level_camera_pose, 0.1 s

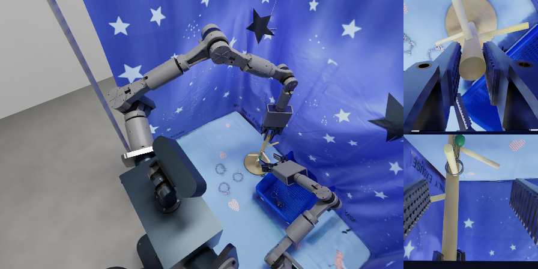R 312 920 513, -31 59 74, -92 1 -39, 67. L 308 849 588, 0 100 0, 100 0 -7, 19. Camera 1117, 0 82 58, 100 0 0
R578730378469559574408501461067 L577712397500600500600500493019

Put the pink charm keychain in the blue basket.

R582733378472556578406500466068 L576713397500600500600500493013
